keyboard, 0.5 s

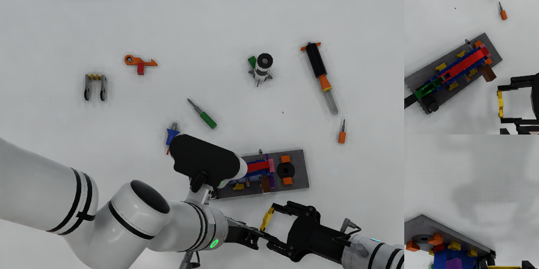R 121 864 60, -72 59 35, -47 -5 -88, 45. L 67 797 44, 41 91 2, 83 -37 -42, 15. Camera 929, 0 97 24, 100 0 0

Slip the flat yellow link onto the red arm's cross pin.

R> x45 L> d25 f35 w19 e1 l1 x1
